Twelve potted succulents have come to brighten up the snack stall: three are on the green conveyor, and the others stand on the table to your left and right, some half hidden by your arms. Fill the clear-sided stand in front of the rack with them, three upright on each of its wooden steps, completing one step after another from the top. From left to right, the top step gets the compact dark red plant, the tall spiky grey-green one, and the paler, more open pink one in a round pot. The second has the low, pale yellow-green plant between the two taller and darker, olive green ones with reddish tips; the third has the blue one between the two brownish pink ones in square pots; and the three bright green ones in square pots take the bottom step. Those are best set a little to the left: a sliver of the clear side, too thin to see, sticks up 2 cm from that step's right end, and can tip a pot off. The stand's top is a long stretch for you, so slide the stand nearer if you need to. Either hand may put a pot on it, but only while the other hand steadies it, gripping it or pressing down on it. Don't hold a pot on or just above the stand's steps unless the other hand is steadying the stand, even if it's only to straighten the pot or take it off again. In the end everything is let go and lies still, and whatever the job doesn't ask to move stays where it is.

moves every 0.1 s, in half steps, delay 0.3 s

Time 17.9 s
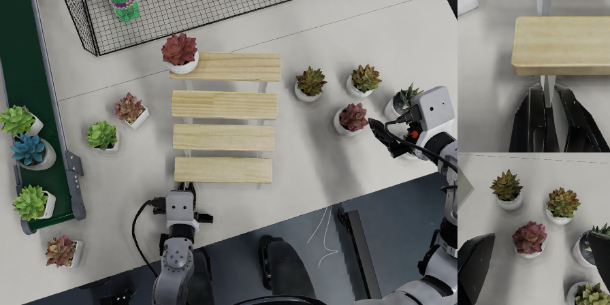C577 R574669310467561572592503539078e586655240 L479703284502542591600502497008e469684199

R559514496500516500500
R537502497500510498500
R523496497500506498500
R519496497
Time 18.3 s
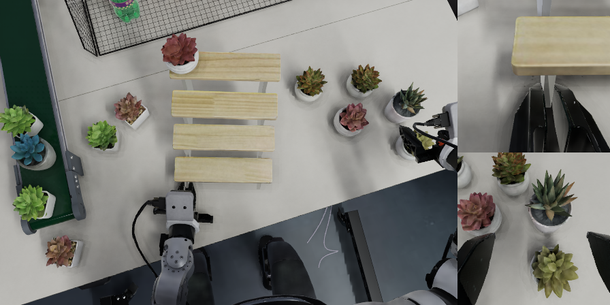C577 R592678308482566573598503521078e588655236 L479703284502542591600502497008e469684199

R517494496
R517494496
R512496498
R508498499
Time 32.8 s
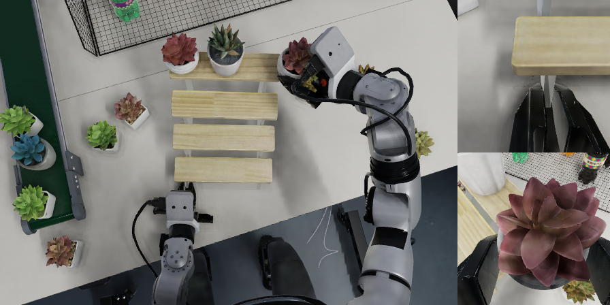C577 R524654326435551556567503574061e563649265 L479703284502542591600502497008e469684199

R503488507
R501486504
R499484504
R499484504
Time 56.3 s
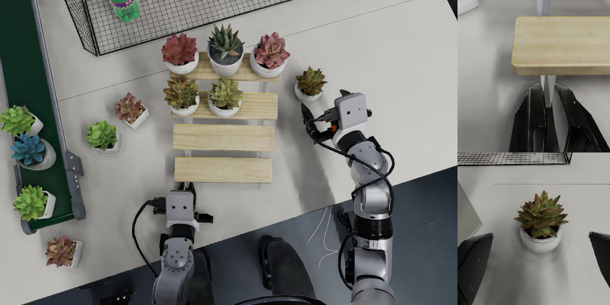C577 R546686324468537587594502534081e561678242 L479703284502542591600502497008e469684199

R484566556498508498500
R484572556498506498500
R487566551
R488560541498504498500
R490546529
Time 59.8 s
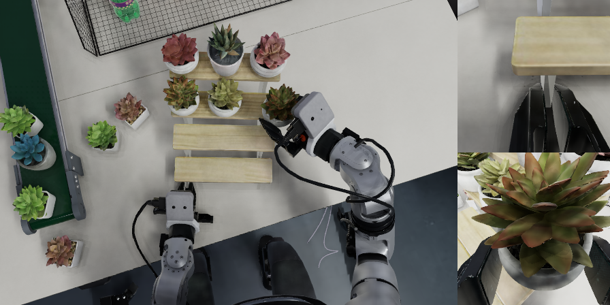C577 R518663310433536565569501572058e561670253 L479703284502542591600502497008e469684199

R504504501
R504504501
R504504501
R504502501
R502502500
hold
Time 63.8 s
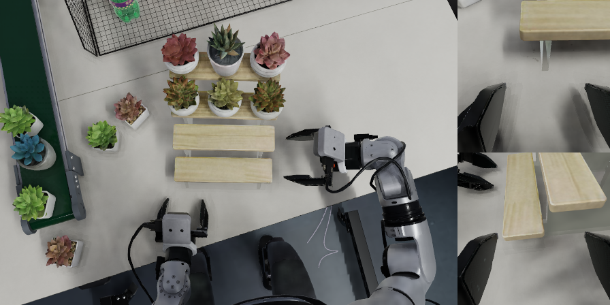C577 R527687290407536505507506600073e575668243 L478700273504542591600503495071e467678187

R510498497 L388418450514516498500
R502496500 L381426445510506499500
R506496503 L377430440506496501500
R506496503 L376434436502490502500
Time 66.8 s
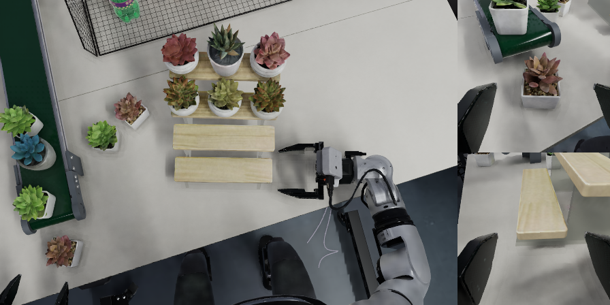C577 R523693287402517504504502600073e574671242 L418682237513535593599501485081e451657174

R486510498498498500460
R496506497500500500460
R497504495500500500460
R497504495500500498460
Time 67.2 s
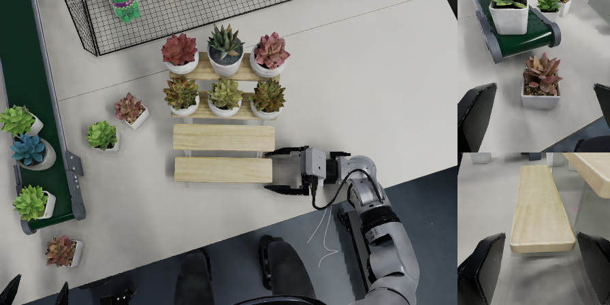C577 R517695287402518504504502600055e571672243 L418682237513535593599501485081e451657174

R497504495500500498460
R496504497
hold
R498502498
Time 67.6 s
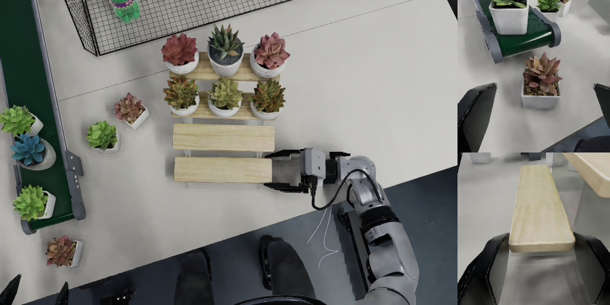C577 R517696287402517504505502600051e571673243 L418682237513535593599501485081e452657174

hold
hold
hold
hold
L504520517
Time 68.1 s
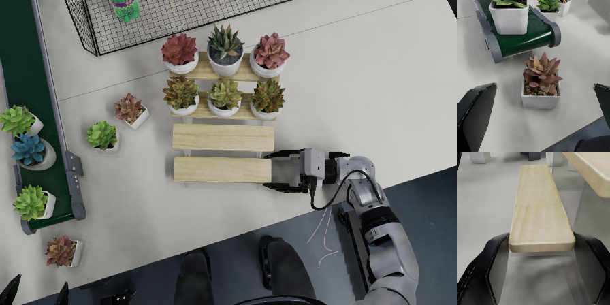C577 R517696287402518504505502600051e571673243 L418682237513535593599501485081e451657174

R500500500500502500490 L505542533
L511564548498500500500
L511572552
L513572550
L513568548496500499500
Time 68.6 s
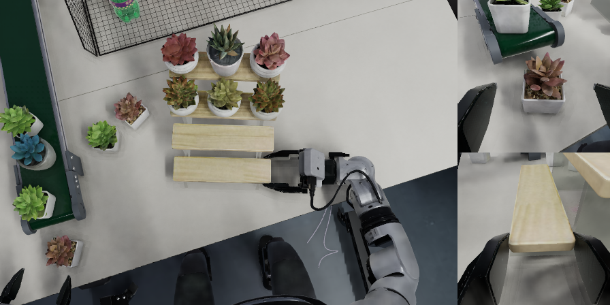C577 R517696287402518505505501600051e571673242 L418687241512534593599501487081e451661177

L513556536
L512546530
L510526518498504502460
L507514511498504502460
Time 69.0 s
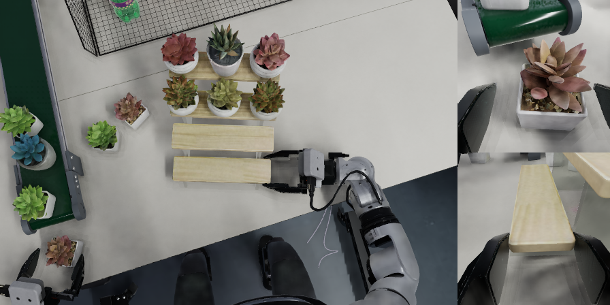C577 R517696287402518505505501600051e571673242 L420697250511534593599500488081e450667183

L507504505498504502460
L507502507500504502460
L507502507500504502460
L507502507500504500460
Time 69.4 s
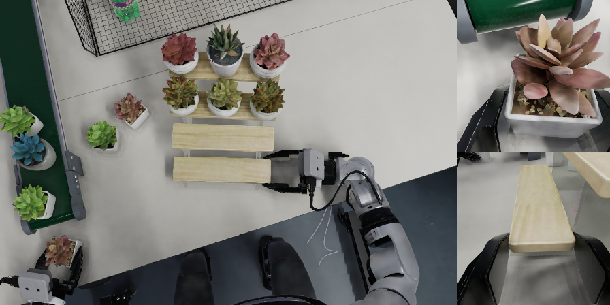C577 R517696287402518505505501600051e571673242 L420701251511535593599500488052e450669185

L505500505
L504500503
hold
hold
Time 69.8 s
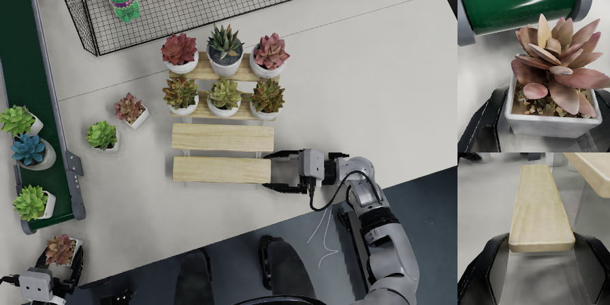C577 R517696287402518505505501600051e571673242 L420700252511535593599501488052e450668185

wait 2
L516470498500502500490
L531440494500504500490
L564410493502510500490
L585392500508512503490
L604400523508514501490
L609410544510512501490
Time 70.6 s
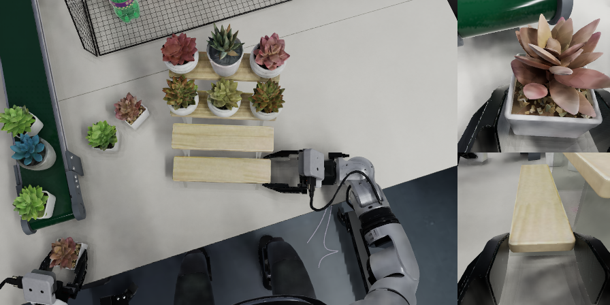C577 R517696287402518505505501600051e571673242 L424697250514539591599499485051e451666181

L606426576508508501490
L606440592506506501490
L602456607
L598470609
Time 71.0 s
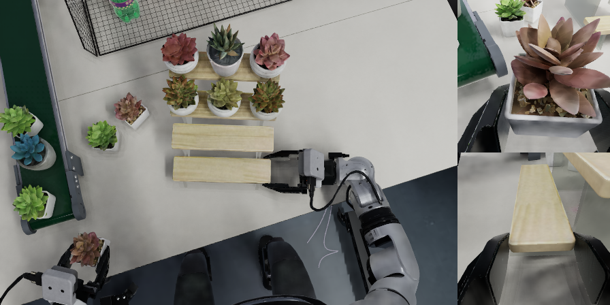C577 R517696287402518505505501600051e571673242 L441682254520537591598501479051e453659174

L596482606
L599492601492498497490
L613502587490498497490e483534661
L623510576488500498490e516532662
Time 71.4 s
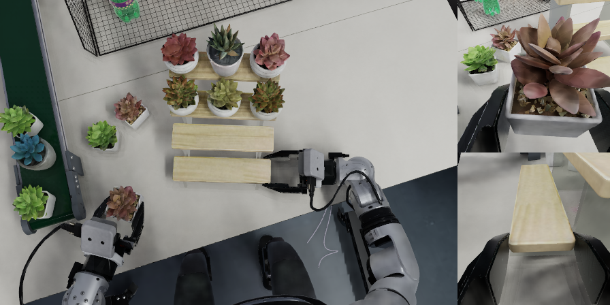C577 R517696287402518505505501600051e571673242 L460672276521533592597504476051e444664191

L634518555488500498490
L641516544490500499490
L643512528492498501490
L641506520495498503490
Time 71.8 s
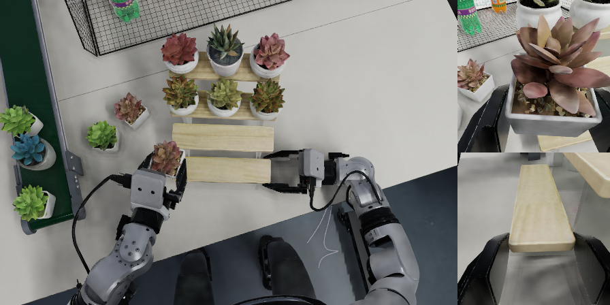C577 R517696287402518505505501600051e571673242 L477669291521533592597503477051e443669216

L616504508
L592500503
L550496503
L526490502
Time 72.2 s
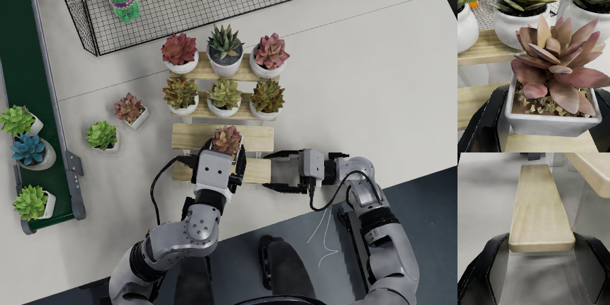C577 R517696287402518505505501600051e571673242 L505671296521537590597500477051e460675236

L508486503
L508482503507500497490
L508482503507500497490
L508484503
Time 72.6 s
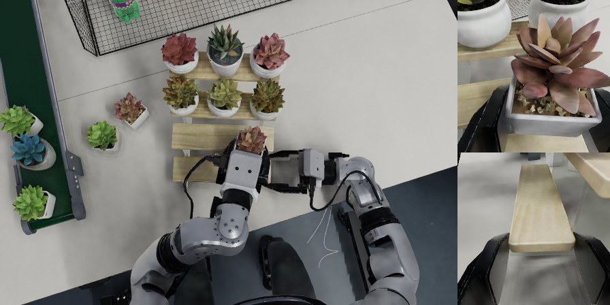C577 R517696287402518505505501600051e571673242 L510672296519538590598503478051e467676239

L506486503
L506490501
L504494501
L502496500
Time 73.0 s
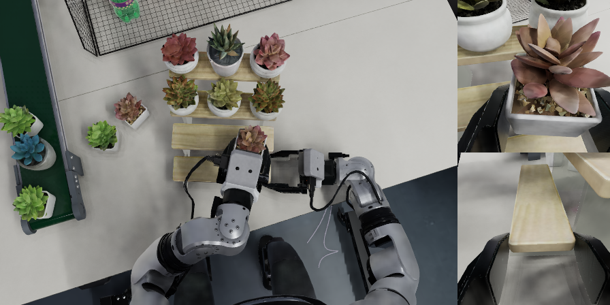C577 R517696287402518505505501600051e571673242 L510671297519537591598503479051e467676239

hold
hold
hold
hold
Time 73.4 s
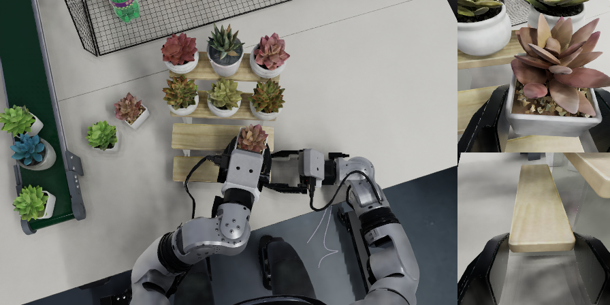C577 R517696287402518505505501600051e571673242 L511670297519536591598503479051e468676240

L510510512
L521518525
L526530532
L524538534
L515536524
L510532516
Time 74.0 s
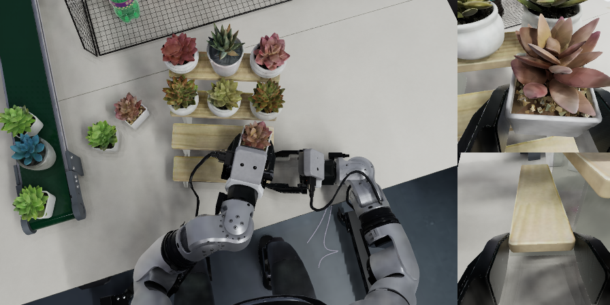C577 R517696287402518505505501600051e571673242 L513672299520535591598502478051e469676240

L503518507500498502521
L501512504498498502521
L498508502498498502518
L498506500
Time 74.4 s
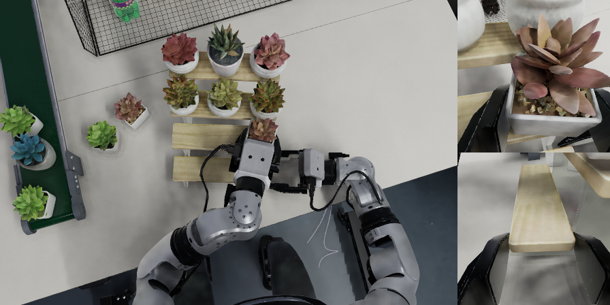C577 R517696287402518505505501600051e571673242 L516677303519535592598503478052e470676240

L498504500
L498504500
L498504500
L493498475
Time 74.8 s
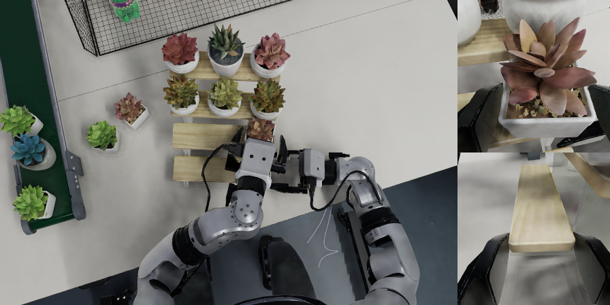C577 R517696287402518505505501600051e571673242 L516678303519536591598503479071e470676240

L487492450
L481484435
L479480436
L445478448492504501509
L417476456486506502509
L385476470486500502506
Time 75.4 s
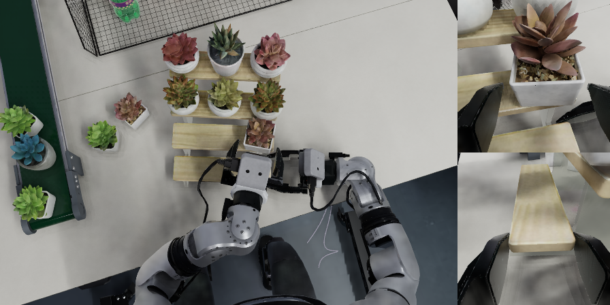C577 R517696287402518505505501600051e571673242 L514676296518536592598503480071e468678237

L378476479488494500500
L367480495502470498500
L366480507515452494500
L370482518529434496500
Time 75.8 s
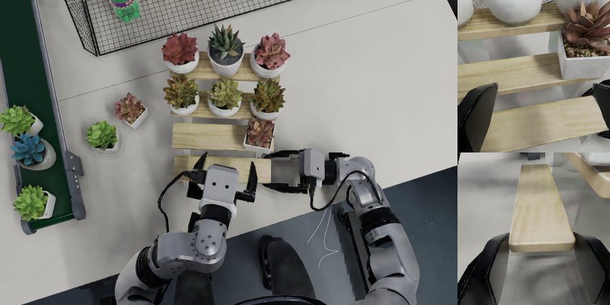C577 R517696287402518505505501600051e571673242 L495672289516543589598504481080e458677231

L369480526536424503500
L381482526537420509500
L386488522537418513500
L385494516528416516500
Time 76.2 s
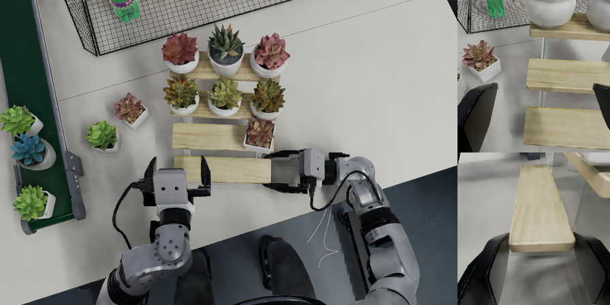C577 R517696287402518505505501600051e571673242 L473670291485533593599502515080e454678223

L380496509520414517500
L372496502507414509500
L368496493498414502500
L361500482488418486500e539484568
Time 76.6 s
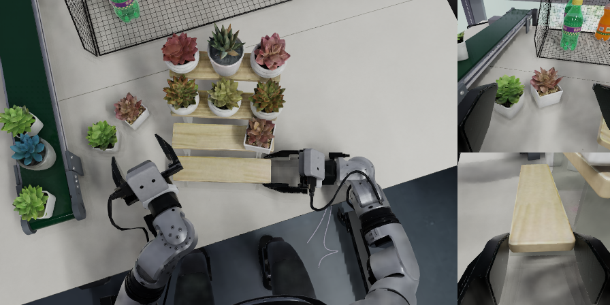C577 R517696287402518505505501600051e571673242 L453668295440514579580502560080e459681224

L362504474483422475500e536472576
L383508469480436471500
L402506468482448471500
L447508478487472480500
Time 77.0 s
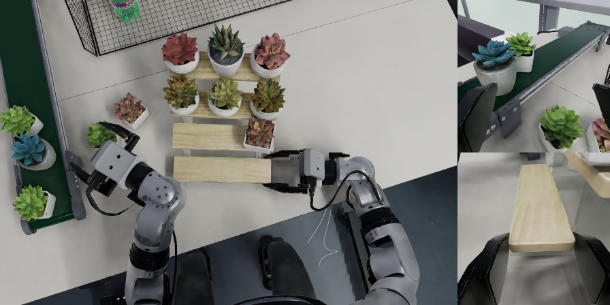C577 R517696287402518505505501600051e571673242 L431667294412520542543499590080e464678234

L475506490493488491500e504490515
L494502497e506500503
L500494502
L501492504
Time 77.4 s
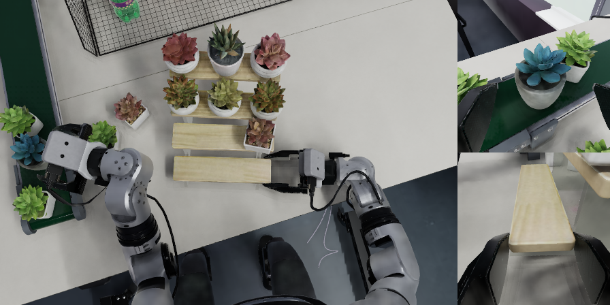C577 R517696287402518505505501600051e571673242 L419668290408535519521503598080e466673242

L503492505
L501494504
L501494504
L502496502
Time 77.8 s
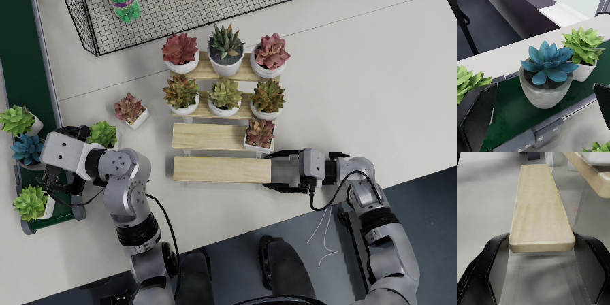C577 R517696287402518505505501600051e571673242 L418668289408535518520503598080e467673243

hold
hold
hold
L475512505
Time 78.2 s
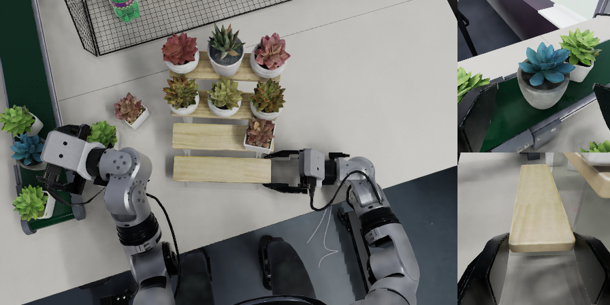C577 R517696287402518505505501600051e571673242 L419668290408535518521503598080e467673243

L452524509500498500500
L440542512
L440556510498494498500
L455554506e494498499
L467546501
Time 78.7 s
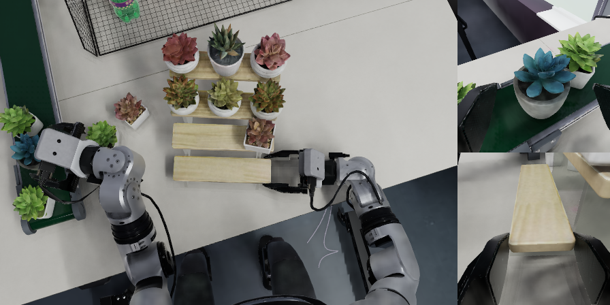C577 R517696287402518505505501600051e571673242 L414669292408533519521503598080e465673242

L484524500502498500460
L492510501502498500460
L496502497502498500460
L498504498500498498460
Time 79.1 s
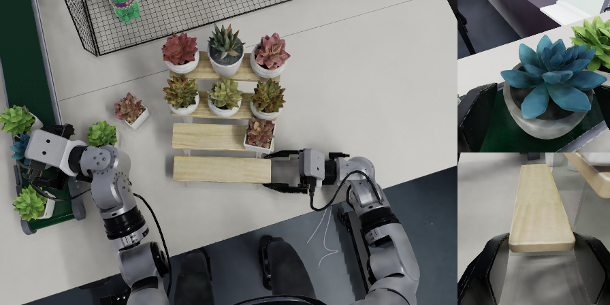C577 R517696287402518505505501600051e571673242 L407678293408535517520504598073e463672242

L498502498500498498460
L498504498500498498460
hold
hold
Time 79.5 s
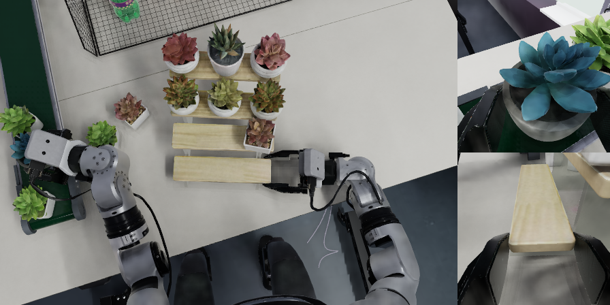C577 R517696287402518505505501600051e571673242 L407678293408534517519504598060e463672242

hold
hold
L510480499500510500490
L518458503500518500490
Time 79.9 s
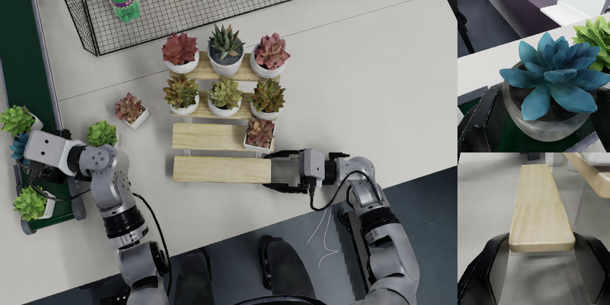C577 R517696287402518505505501600051e571673242 L406678293408534517519503598060e463672242

L544448506502546500490
L563448511504564501490
L594458509504582503490
L615464514506590503490
L630472510506592501490
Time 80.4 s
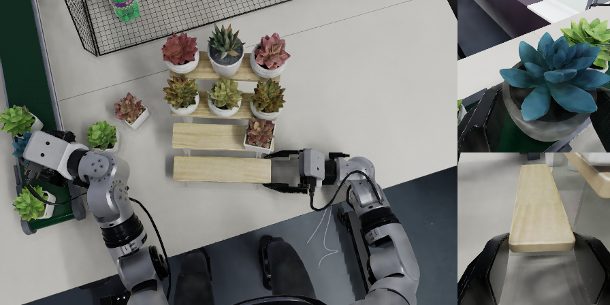C577 R517696287402518505505501600051e571673242 L412674292413537534538505592060e462675238

L638476507506592501490
L647480507504590501490
L649482505504588501490
L652482507504584499490
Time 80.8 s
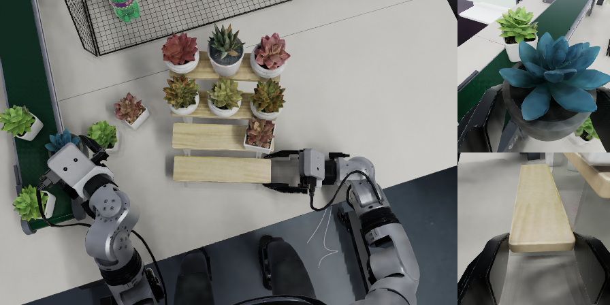C577 R517696287402518505505501600051e571673242 L433671294443537574580503560060e459679229

L652486507502582498490e465484491
L654488508502580498490e464478501
L654488510500578498490
L652492509499572494490
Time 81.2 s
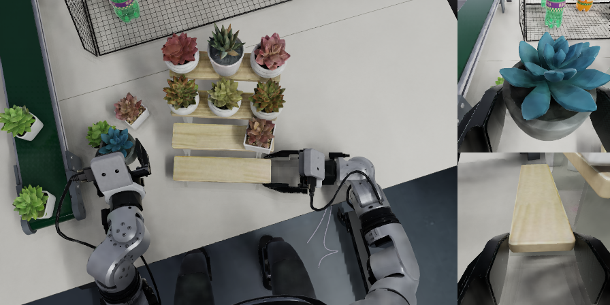C577 R517696287402518505505501600051e571673242 L458669296486536592599503514060e456678227

L640488510501566496490
L612492508501554496490e493476533
L586492508500540498490e494476531
L548494507501522496490
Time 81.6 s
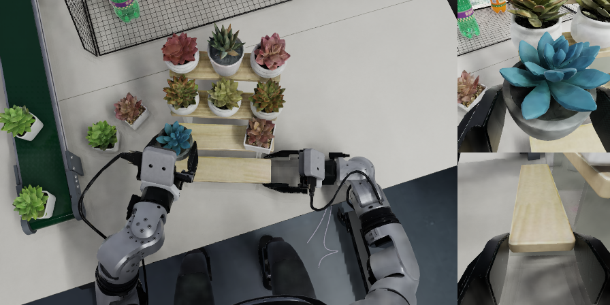C577 R517696287402518505505501600051e571673242 L481667297523536590597503474060e453675229

L522494505501508496490
L499494504
L495488505
L497488504
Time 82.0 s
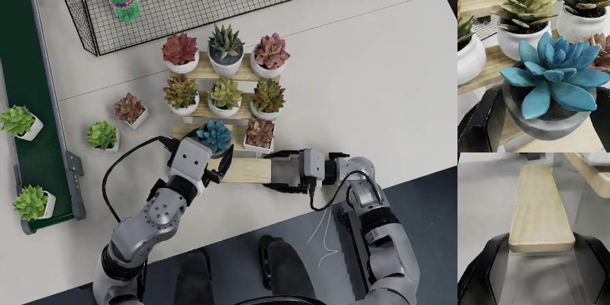C577 R517696287402518505505501600051e571673242 L495667298544537582588502452060e452672234

L497488504
L495490503
L498492502
L500494502
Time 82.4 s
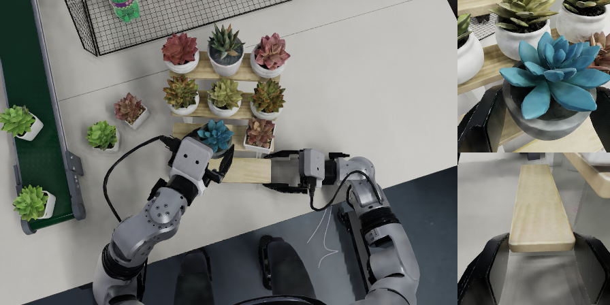C577 R517696287402518505505501600051e571673242 L495667298543537582588502452060e452672234

hold
hold
hold
hold
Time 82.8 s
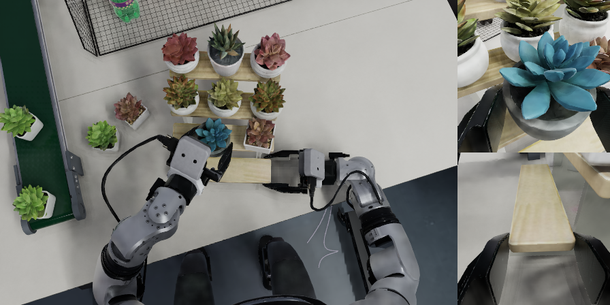C577 R517696287402518505505501600051e571673242 L495666298543536583588502453060e452672234

L509512509
L516522516
L519534521
L518538519
L510536512
L505532507
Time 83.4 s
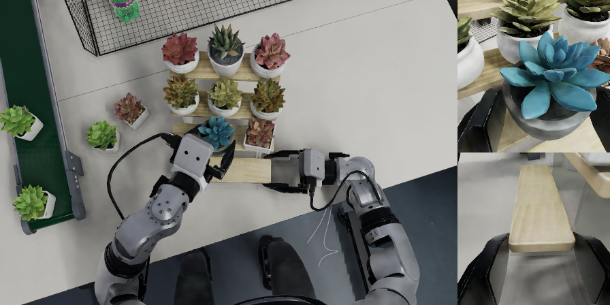C577 R517696287402518505505501600051e571673242 L497668300544536583588501453060e453672234

L502520502500502500514
L502510500502502500512
L500506498502500502510
L499512496
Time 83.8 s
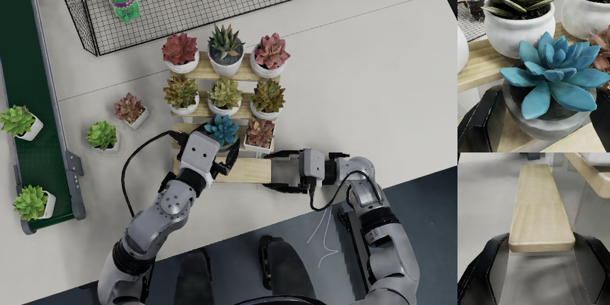C577 R517696287402518505505501600051e571673242 L498673302544536583588501453060e454673234

L499512496
L499512496
L486510472
L473506450
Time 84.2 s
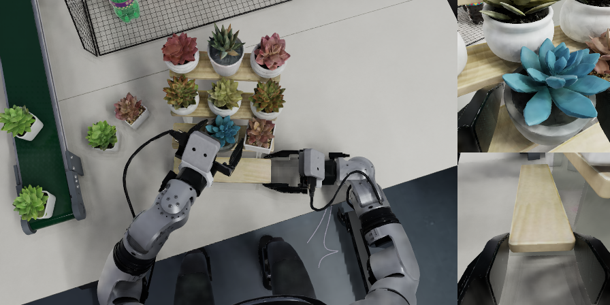C577 R517696287402518505505501600051e571673242 L499673303544534583588501452070e453674233

L459498436498496500512
L455492435500494500512
L432502452498476500507
L411510469496460501500
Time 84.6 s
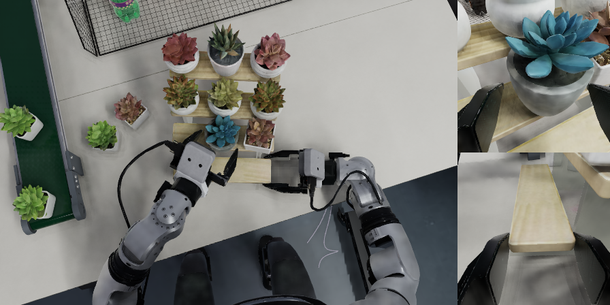C577 R517696287402518505505501600051e571673242 L495675297543536583588502453073e451674228

L391520487496444501500
L378528495496434501500
L368536504496426501500
L363536511498422502500
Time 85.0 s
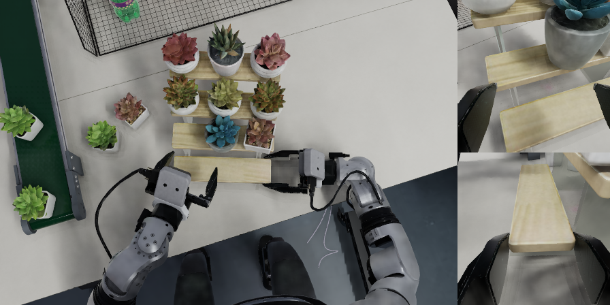C577 R517696287402518505505501600051e571673242 L483677289529539588595501468081e448676216

L368542520496422501500
L373544525496422501500
L396540524496432501500
L414534520496442501500
